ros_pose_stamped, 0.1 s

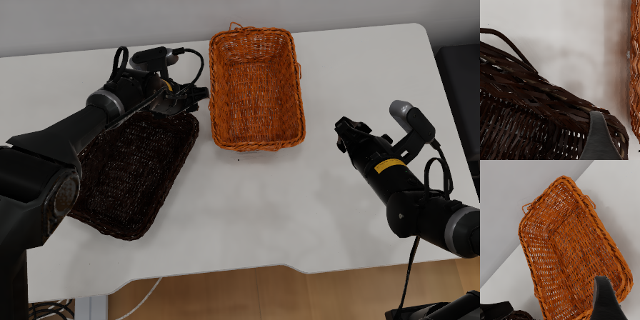R 322 -227 260, 83 12 -55, -35 -66 -67, 31. L 471 58 138, 34 -25 -91, -4 -97 25, 39. Camera 10 -6 949, 37 -4 -93, -11 -99 0
right_pose: {position: {x: 0.3220, y: -0.2271, z: 0.2596}, orientation: {x: -0.814, y: 0.335, z: -0.407, w: 0.243}}
right_gripper: {position: 0.0314}
left_pose: {position: {x: 0.4715, y: 0.0583, z: 0.1384}, orientation: {x: 0.977, y: 0.002, z: 0.173, w: 0.129}}
left_gripper: {position: 0.0387}

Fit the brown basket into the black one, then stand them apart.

right_pose: {position: {x: 0.3220, y: -0.2271, z: 0.2596}, orientation: {x: -0.814, y: 0.335, z: -0.407, w: 0.242}}
right_gripper: {position: 0.0307}
left_pose: {position: {x: 0.4750, y: 0.0421, z: 0.1353}, orientation: {x: 0.977, y: 0.005, z: 0.163, w: 0.137}}
left_gripper: {position: 0.0384}
